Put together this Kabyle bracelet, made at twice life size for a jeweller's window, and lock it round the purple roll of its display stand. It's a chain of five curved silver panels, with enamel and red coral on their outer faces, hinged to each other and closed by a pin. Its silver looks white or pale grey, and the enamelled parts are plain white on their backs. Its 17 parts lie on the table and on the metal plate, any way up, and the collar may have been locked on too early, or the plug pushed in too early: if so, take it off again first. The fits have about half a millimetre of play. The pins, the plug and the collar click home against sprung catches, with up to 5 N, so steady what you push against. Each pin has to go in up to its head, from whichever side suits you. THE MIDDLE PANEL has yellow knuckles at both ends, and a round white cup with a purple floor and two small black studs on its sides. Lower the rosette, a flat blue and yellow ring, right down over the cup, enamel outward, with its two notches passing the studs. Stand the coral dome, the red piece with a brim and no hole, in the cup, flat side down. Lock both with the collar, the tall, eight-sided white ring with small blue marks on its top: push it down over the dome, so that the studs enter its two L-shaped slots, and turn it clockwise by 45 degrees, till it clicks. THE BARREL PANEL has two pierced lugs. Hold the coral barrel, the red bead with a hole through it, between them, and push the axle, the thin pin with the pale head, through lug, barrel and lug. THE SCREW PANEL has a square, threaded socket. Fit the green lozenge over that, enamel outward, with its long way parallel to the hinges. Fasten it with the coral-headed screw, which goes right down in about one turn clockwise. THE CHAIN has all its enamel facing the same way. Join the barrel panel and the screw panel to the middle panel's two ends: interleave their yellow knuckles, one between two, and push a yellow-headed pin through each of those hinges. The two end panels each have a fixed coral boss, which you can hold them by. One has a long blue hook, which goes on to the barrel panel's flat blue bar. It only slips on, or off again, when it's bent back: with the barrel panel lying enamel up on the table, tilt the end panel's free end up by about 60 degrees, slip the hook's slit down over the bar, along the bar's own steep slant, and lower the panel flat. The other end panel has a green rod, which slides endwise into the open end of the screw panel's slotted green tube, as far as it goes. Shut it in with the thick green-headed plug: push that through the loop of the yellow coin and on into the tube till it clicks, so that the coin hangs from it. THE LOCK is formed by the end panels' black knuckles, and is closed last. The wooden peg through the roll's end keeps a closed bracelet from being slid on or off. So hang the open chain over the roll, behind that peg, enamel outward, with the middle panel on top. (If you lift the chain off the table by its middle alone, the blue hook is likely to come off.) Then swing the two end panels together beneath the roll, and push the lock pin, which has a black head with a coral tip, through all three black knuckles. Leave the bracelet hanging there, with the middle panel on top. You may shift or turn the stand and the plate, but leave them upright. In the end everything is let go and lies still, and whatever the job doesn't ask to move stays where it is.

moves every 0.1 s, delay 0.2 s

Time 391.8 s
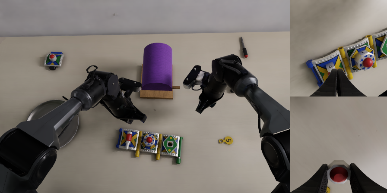C565 R545693335499600503556498583028 L481695319521597489584476452000

R474505478498474499490 L488519512507507510500
R475507477498474499490 L488519512507508510500
R475507477499474499490 L488521511506508510500
R476508476499473499490 L489523509505507509500
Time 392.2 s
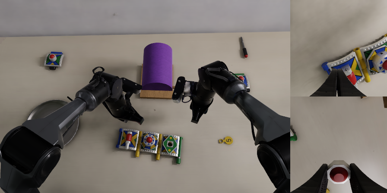C565 R536693329500600501530499596028 L477699323511599494582487444000

R477508476499473500490 L491524507505506507500
R478508476499473500490 L494524505504504506500
R478509476500474500490 L496524504503503505500
R478509475500474500490 L497524502502503503500
